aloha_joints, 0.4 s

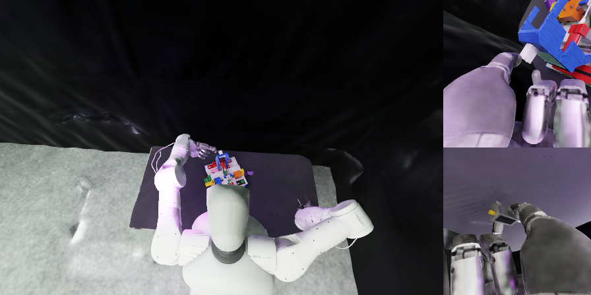R joints 133 -55 -102 112 -28 -54 -22, 324 -467 48, 24 11 -96, -37 93 1, 16, tips -36 -83 196, -34 -105 195, -18 -75 99, 1 -78 91, 19 -87 80. L joints 101 -13 -67 32 57 44 -32, 601 100 182, -18 -96 -21, 28 15 -95, 28, tips -44 77 197, -42 113 197, -17 75 101, 3 76 93, 21 82 84. Camera -86 36 1324, 53 2 -85, 8 -100 2
[1.759, -0.234, -1.165, 0.557, 0.997, 0.760, -0.561, 0.30, -0.044, 0.077, 0.197, -0.042, 0.113, 0.197, -0.017, 0.075, 0.101, 0.003, 0.076, 0.093, 0.021, 0.082, 0.084, 2.323, -0.955, -1.788, 1.957, -0.487, -0.940, -0.385, 0.17, -0.036, -0.083, 0.196, -0.034, -0.105, 0.195, -0.018, -0.075, 0.099, 0.001, -0.078, 0.091, 0.019, -0.087, 0.080]

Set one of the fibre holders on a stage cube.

[1.759, -0.234, -1.165, 0.557, 0.997, 0.760, -0.561, 0.33, -0.044, 0.077, 0.197, -0.042, 0.113, 0.197, -0.017, 0.075, 0.101, 0.003, 0.076, 0.093, 0.021, 0.082, 0.084, 2.402, -0.909, -1.833, 2.013, -0.497, -0.925, -0.383, 0.12, -0.037, -0.083, 0.196, -0.034, -0.105, 0.195, -0.018, -0.075, 0.099, 0.001, -0.078, 0.091, 0.019, -0.087, 0.080]
